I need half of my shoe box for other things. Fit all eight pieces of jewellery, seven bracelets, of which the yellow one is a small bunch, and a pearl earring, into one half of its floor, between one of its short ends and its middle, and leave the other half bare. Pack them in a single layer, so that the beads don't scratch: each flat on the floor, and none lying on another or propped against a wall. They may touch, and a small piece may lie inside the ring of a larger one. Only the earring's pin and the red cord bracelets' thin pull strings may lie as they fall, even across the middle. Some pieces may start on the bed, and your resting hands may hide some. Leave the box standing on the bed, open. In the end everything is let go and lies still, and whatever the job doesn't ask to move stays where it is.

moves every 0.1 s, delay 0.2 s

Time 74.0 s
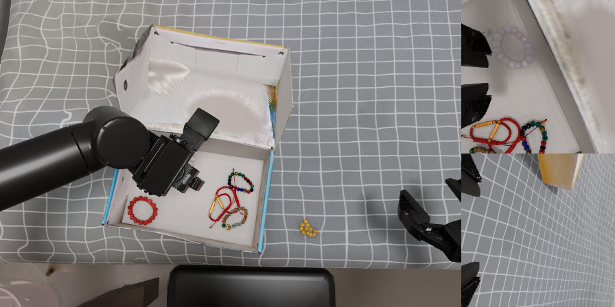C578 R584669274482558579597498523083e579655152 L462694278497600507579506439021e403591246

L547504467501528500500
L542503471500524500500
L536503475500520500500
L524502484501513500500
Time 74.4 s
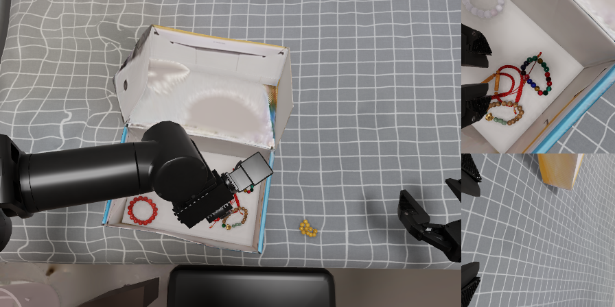C578 R584669274482558579597498523083e579655152 L480696265499600508550507414021e415592252

L516501489500508499500
L508500496500504499500
L504499499
L502499500
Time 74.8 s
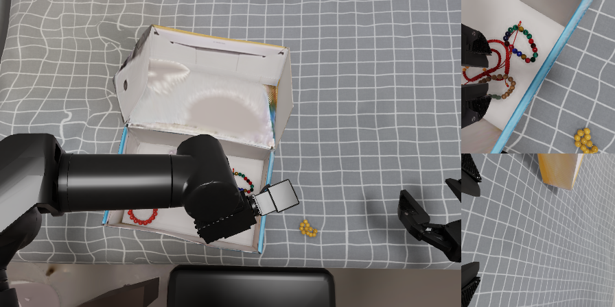C578 R584669274482558579597498523083e579655152 L488697258501600508535507407021e423593254

L502499500
L502499500
L502499500
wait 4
L500506501499498501500
L499512502498497501500
L498520501498496501500
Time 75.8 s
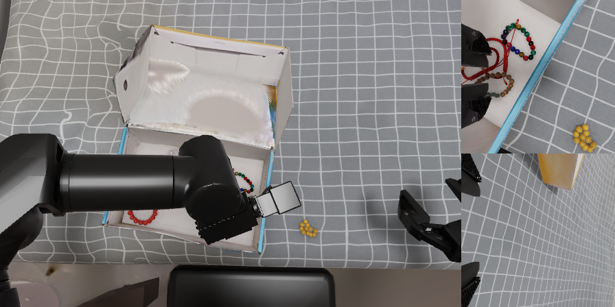C578 R584669274482558579597498523083e579655152 L489697258501600508535507406021e423594254

L497525501498496501500
L498525500
L498522500
L499516499
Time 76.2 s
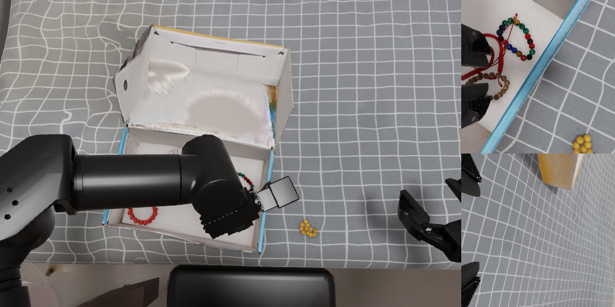C578 R584669274482558579597498523083e579655152 L489704259500600506538505408021e425598254

L499511499
L499507500
L499505500
L499503500499500500478
